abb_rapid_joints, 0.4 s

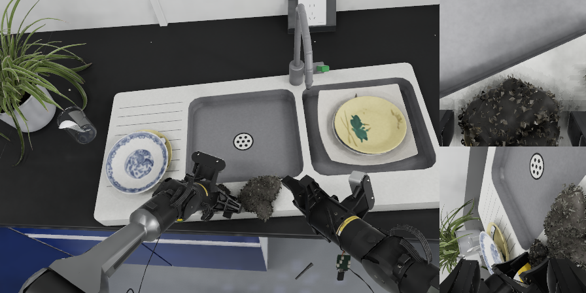R joints 43 77 -40 5 -4 87, 284 -28 188, 66 60 -45, -31 -32 -89, 42. L joints -25 93 -52 3 30 -7, 325 149 66, 39 -15 -91, -36 -93 -1, 72. Camera 19 -8 855, 48 17 -86, 7 -98 -16
T_ROB_R: MoveAbsJ [43.3,76.8,-40.4,4.6,-4.2,87.1], vmax, fine, tool0;
T_ROB_R: g_MoveTo 41.8;
T_ROB_L: MoveAbsJ [-25.4,93.5,-51.8,3.3,29.7,-6.9], vmax, fine, tool0;
T_ROB_L: g_MoveTo 71.5;

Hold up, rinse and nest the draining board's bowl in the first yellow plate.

T_ROB_R: MoveAbsJ [43.9,78.6,-39.8,5.7,-4.8,86.2], vmax, fine, tool0;
T_ROB_R: g_MoveTo 42.5;
T_ROB_L: MoveAbsJ [-25.0,89.1,-56.2,3.7,37.1,-8.0], vmax, fine, tool0;
T_ROB_L: g_MoveTo 72.8;
